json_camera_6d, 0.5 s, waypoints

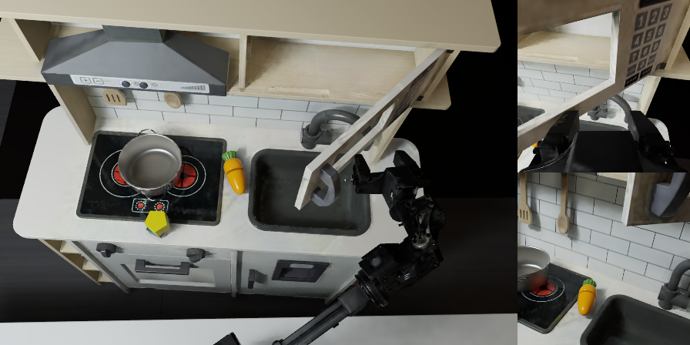R 171 -15 641, -13 -64 76, 99 -9 9, 50. Camera 843, 5 -43 -90
{"arm": {"position": [0.171, -0.015, 0.641], "rotation": [-0.017, -0.765, -0.644, 0.992, -0.094, 0.085], "gripper": 0.050}}

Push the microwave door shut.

{"arm": {"position": [0.118, -0.066, 0.658], "rotation": [0.025, -0.762, -0.647, 1.000, 0.009, 0.029], "gripper": 0.050}}
